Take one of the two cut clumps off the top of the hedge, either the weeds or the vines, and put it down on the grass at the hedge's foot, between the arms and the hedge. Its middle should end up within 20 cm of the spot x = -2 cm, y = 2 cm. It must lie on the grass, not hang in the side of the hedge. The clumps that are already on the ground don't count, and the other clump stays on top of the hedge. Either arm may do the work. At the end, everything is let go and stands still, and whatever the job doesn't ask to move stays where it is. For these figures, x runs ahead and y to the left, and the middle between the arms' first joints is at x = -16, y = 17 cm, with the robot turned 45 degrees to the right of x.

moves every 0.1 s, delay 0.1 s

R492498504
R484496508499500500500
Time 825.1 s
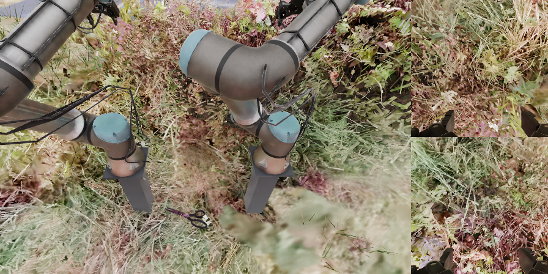C547 R587583485501587549400503496087 L399584478497587550400500495088

R468493516498501500500
R455490523497501501500
R437487532496502501500
R424485538495502501500
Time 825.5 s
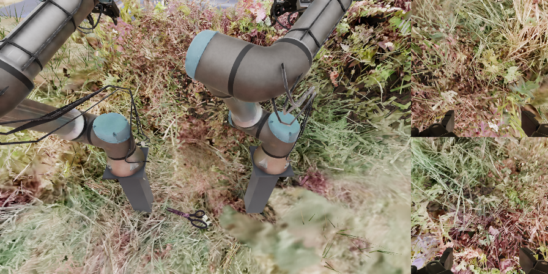C547 R580582488501588547400503497087 L399584478497587550400500495088

R414484543495502501500
R408485546495503501500
R404487547494503501500
R402489548494503501500
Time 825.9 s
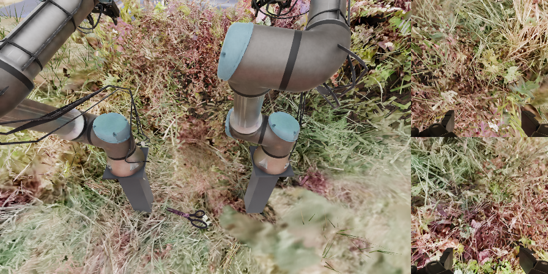C547 R561579498501590543400502498087 L399584478497587550400500495088

R401493548494503501500
R400498548494502501500
R408503544495502501500
R416508540495502501500
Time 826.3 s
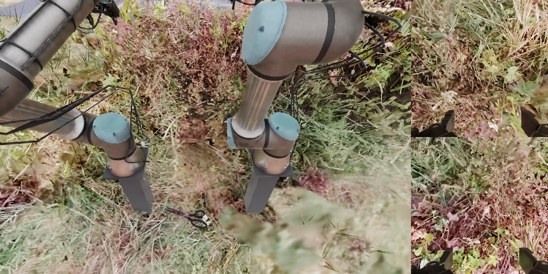C547 R538577509501592538400501501087 L399584478497587550400500495088

R431512533496502501500
R443514527497501500500
R458514520
R469512514
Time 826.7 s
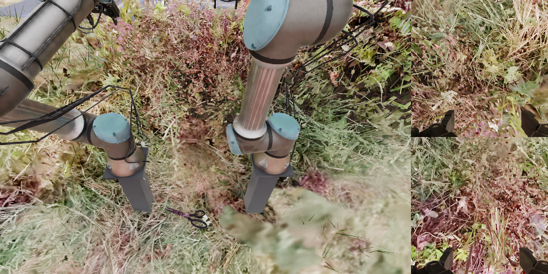C547 R520579517501594535400500502087 L399584478497587550400500495088

R481508509
R488505506
R494502503
R497501502
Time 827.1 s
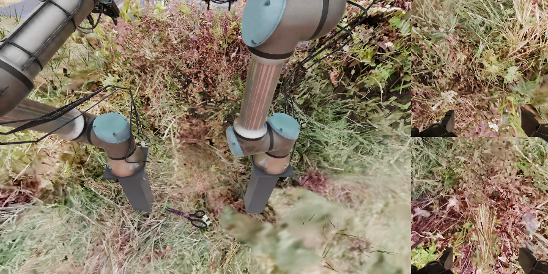C547 R515581520501594534400500502087 L399584478497587550400500495088

R498500501
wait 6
R501508504500499501500
R502516507500498501500
R502528512500496501500
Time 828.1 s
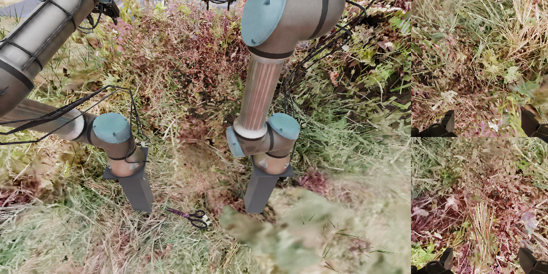C547 R514582521501594534400500502087 L399584478497587550400500495088

R502538515500494501500
R502541516500494500500
R501541516500495500500
R501536513500496500500
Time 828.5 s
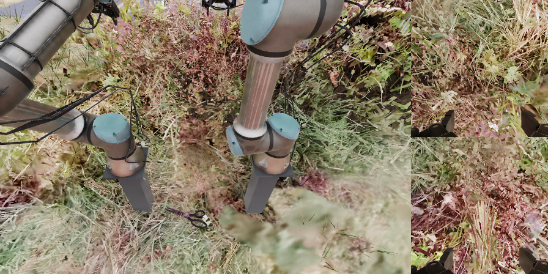C547 R514589524499594535400500498087 L399584478497587550400500495088

R501531511
R501524508500499500460
R501518506500499500460
R501512504499500500460
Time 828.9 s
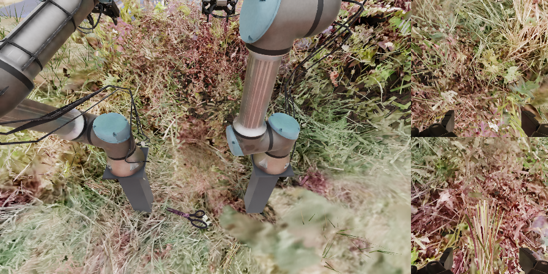C547 R514597527498594535400500495087 L399584478497587550400500495088

R501508502
R501505501499500500460
R501503500500500500460
R501502500500500500460
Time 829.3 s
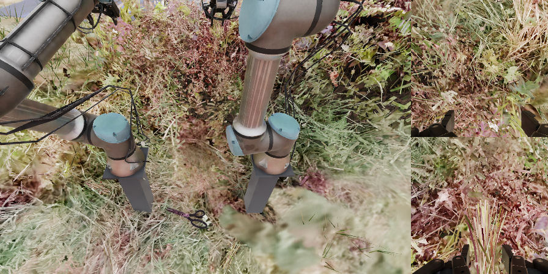C547 R514599527498594535400500495047 L399584478497587550400500495088

R501502500500500500460
R501502500500500500466
R501501500500500500466
R501501500500500500466
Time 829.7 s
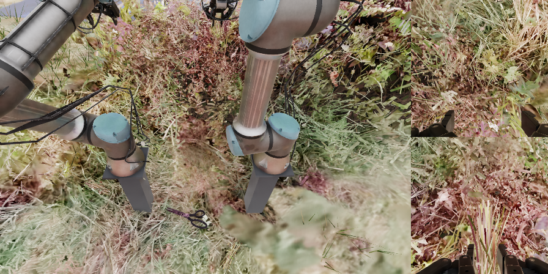C547 R514599528498594535400500495033 L399584478497587550400500495088

hold
R500495499
R500489498
R500476494
R499464491
R496450479
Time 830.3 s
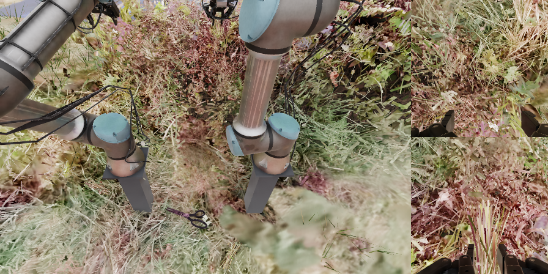C547 R514597527498594534400500495033 L399584478497587550400500495088

R493441468
R489443446
R485449427
R482464411500502500490
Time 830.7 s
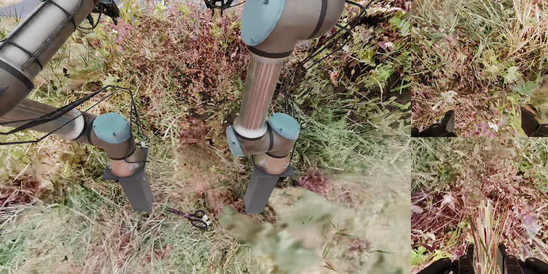C547 R513585520498594534400500495033 L399584478497587550400500495088

R479478400
R479495394500503500490
R478508392500503500490
R479522393500504500490
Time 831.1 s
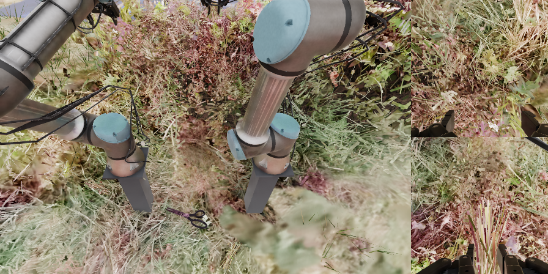C547 R508578498499594535400500497033 L399584478497587550400500495088

R480533395500504500490
R481545399500504500490
R482555403500504500490
R483565410500504500490
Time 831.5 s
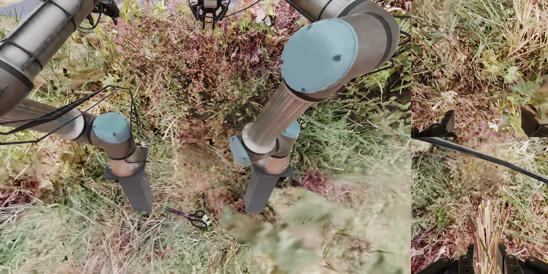C547 R503585472500594534400500500033 L399584478497587550400500495088

R484572415500503500490
R485580422500503500490
R486585428500503500490
R488591434500504500490
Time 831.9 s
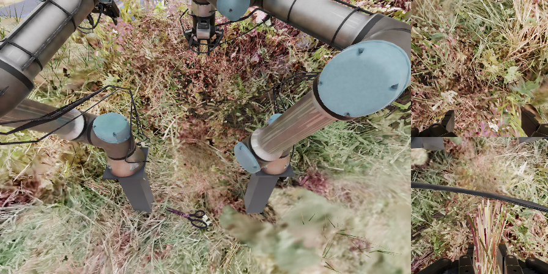C547 R499602452501594534400500503033 L399584478497587550400500495088

R489595440500504500490
R491599446500504500490
R492602451500504500490
R493605456500503500490
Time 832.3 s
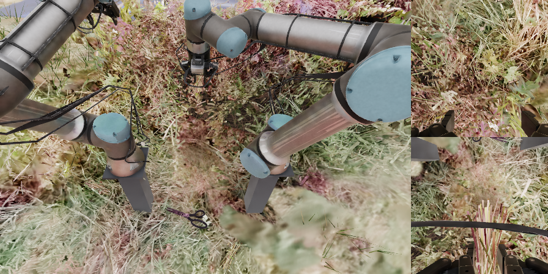C547 R496624437502594534400499506033 L399584478497587550400500495088

R494607461500503500490
R495608466500503500490
R496609470500504500490
R497610474500504500490
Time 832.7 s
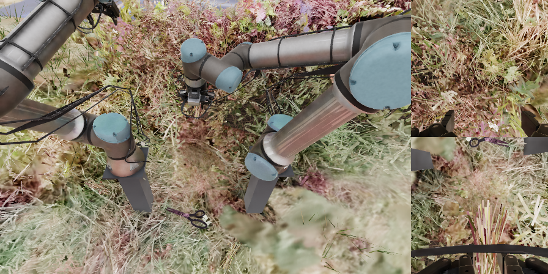C547 R494650428503594534400499509033 L399584478497587550400500495088

R498611477500504500490
R499612480500503500490
R500612482
R501612485
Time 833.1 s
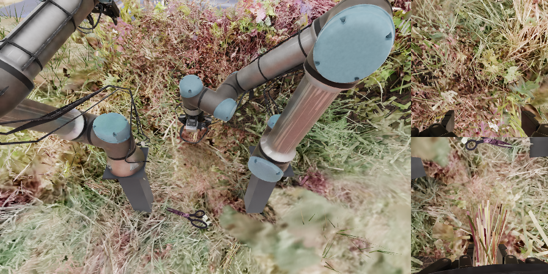C547 R492676422504594534401499512033 L399584478497587550400500495088

R502612487
R502612489
R502612491
R502613492
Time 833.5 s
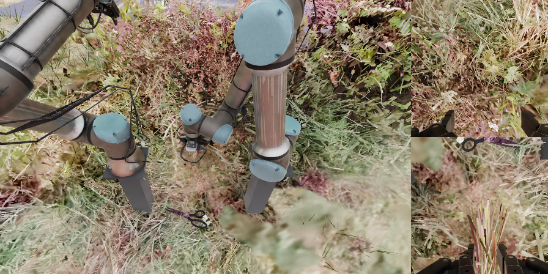C547 R492704420504594534401499513033 L399584478497587550400500495088

R503613493
R502613494
R502614495
R502608496
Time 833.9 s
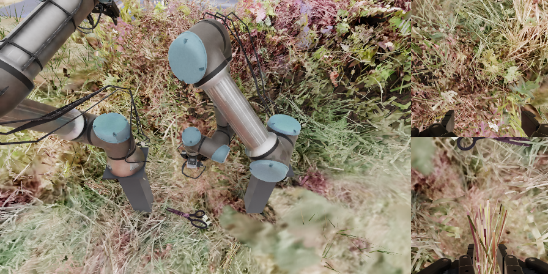C547 R492731418504594534401499513033 L399584478497587550400500495088

R503603497
R503590497
R503578498
R502561498
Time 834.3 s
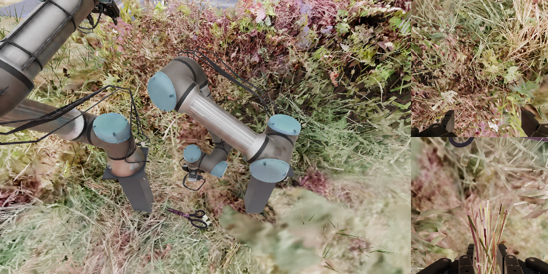C547 R492755417504594534401499513033 L399584478497587550400500495088

R501547499
R501531499
R501519500
R500510500
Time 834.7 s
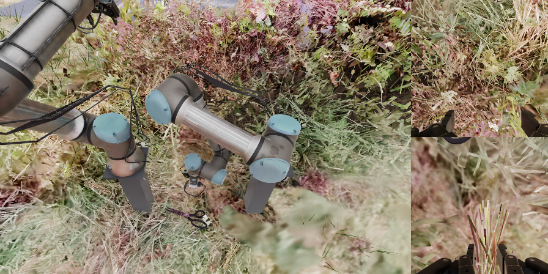C547 R492768417504594534401499513033 L399584478497587550400500495088

R500505500
hold
hold
hold
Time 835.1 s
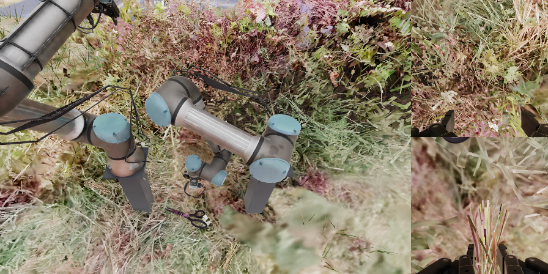C547 R492769417504594534401499513033 L399584478497587550400500495088

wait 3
R500507500
R500514500
R500526500
R500535500
R500538500
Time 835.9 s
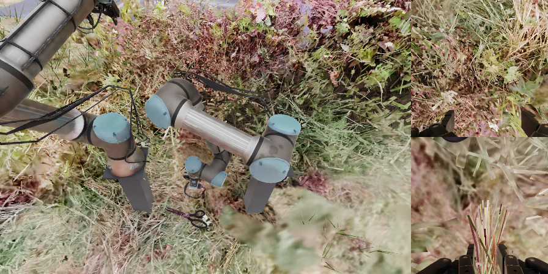C547 R492773417504594534401499513033 L399584478497587550400500495088

R500538500
R500533500
R500528500
R500521500
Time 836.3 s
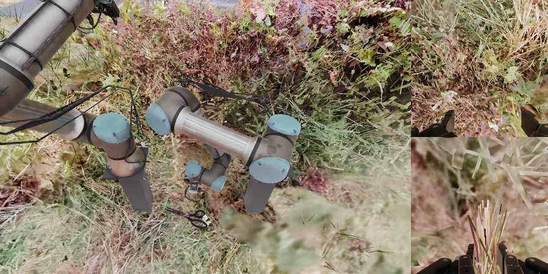C547 R492781417504594534401499513033 L399584478497587550400500495088

R500516500
R501510500
R501506500
R500504500
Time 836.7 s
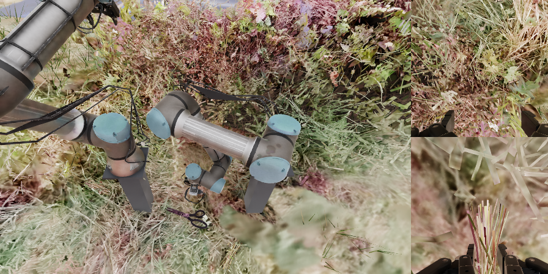C547 R492786417504594534401499513033 L399584478497587550400500495088

R500502500
hold
R500500500500501499540
R500500500500501499540
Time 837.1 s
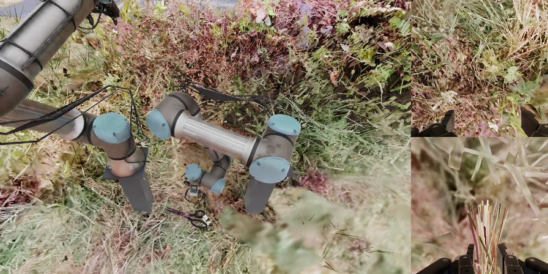C547 R492786417504594534401499513033 L399584478497587550400500495088

R500499500500501500540
R500497500500500500540
R499491500500500500540
R499486500500500500529
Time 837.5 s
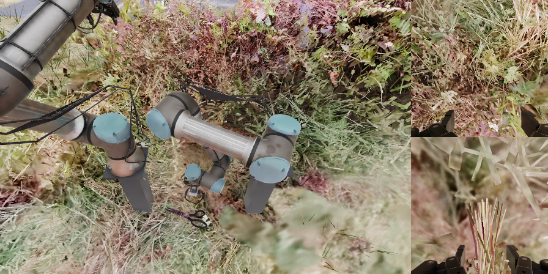C547 R492786417505594534401500514066 L399584478497587550400500495088

R499473498500500500514
R500462497500500500514
R500448493500500500506
R500438491
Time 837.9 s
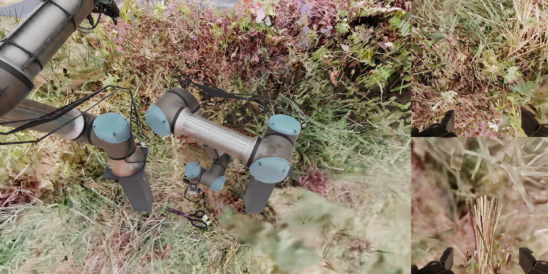C547 R492781417505594534401500514087 L399584478497587550400500495088

R499436488
R499436486
R499447487
R500457489
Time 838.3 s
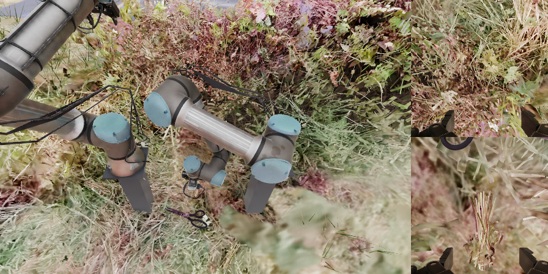C547 R492766414505594534401500514087 L399584478497587550400500495088

R500471492
R500483495
R500491497
R500495499
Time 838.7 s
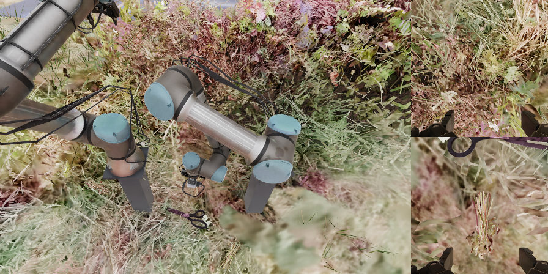C547 R492758412505594534401500514087 L399584478497587550400500495088

R501498499
hold
hold
hold
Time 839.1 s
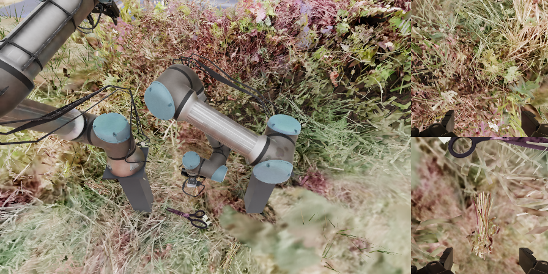C547 R492757412505594534401500514087 L399584478497587550400500495088

hold
hold
hold
hold
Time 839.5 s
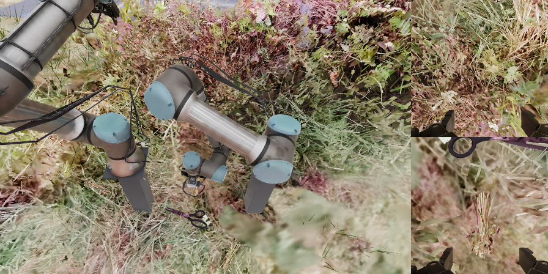C547 R492757412505594534401500514087 L399584478497587550400500495088

hold
hold
hold
hold
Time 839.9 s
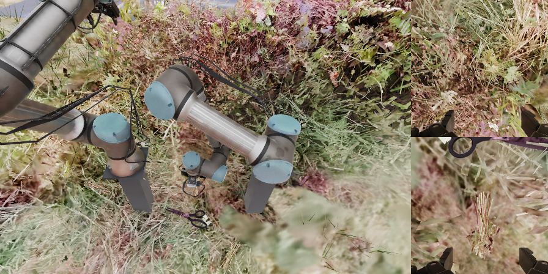C547 R492757412505594534401500514087 L399584478497587550400500495088

hold
hold
hold
hold
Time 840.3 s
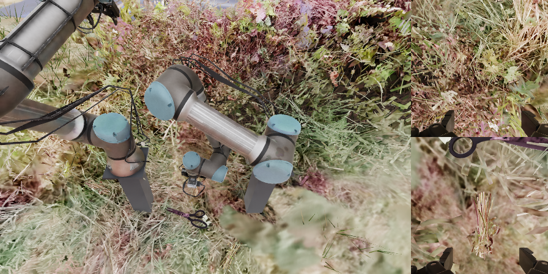C547 R492757412505594534401500514087 L399584478497587550400500495088

done
